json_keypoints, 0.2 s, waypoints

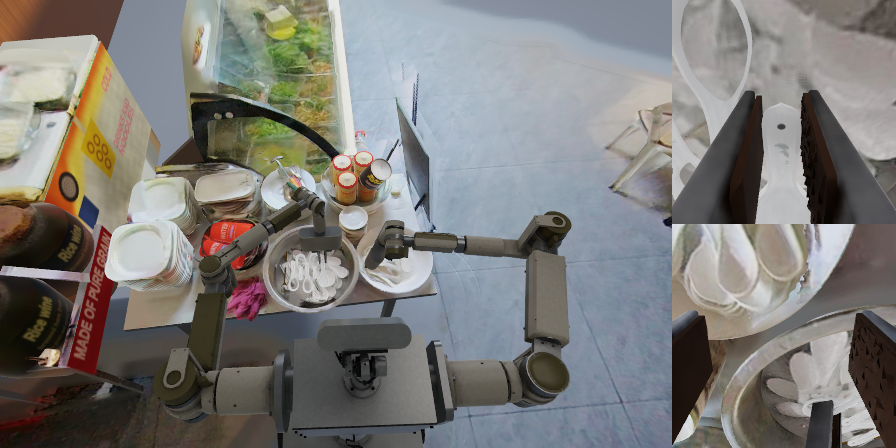R 464 -85 196, 18 13 -98, -87 49 -9, 55. L 516 96 90, -14 0 -99, 4 -100 -1, 14. Camera -128 43 1385, 52 0 -85, -3 -100 -2
{"right": {"points": [443.2, -100.4, 312.9, 496.8, -103.2, 199.2, 431.9, -66.7, 192.3]}, "left": {"points": [532.2, 96.0, 208.6, 516.5, 79.0, 89.7, 515.1, 113.2, 89.9]}}

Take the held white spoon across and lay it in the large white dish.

{"right": {"points": [433.0, -72.2, 327.9, 480.8, -83.4, 212.3, 431.7, -28.4, 210.3]}, "left": {"points": [532.5, 93.1, 221.4, 516.2, 83.2, 102.5, 515.4, 103.2, 102.6]}}
